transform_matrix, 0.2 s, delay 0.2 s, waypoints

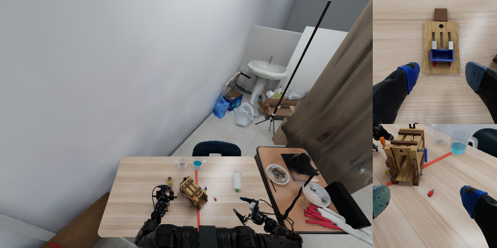R 234 -238 185, 62 75 -22, 77 -63 0, 79. L 355 226 58, 78 -3 -63, -3 -100 1, 53. Camera -109 75 1221, 70 2 -71, 3 -100 1
right matrix: 0.134 0.773 0.620 0.234 0.169 -0.634 0.754 -0.238 0.977 0.004 -0.215 0.185; gripper: 0.079
left matrix: 0.628 -0.029 0.778 0.355 -0.007 -0.999 -0.032 0.226 0.778 0.015 -0.628 0.058; gripper: 0.053

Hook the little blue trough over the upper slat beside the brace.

right matrix: 0.133 0.774 0.619 0.235 0.168 -0.633 0.755 -0.238 0.977 0.004 -0.214 0.186; gripper: 0.080
left matrix: 0.635 -0.034 0.772 0.361 -0.014 -0.999 -0.033 0.226 0.773 0.011 -0.635 0.043; gripper: 0.054
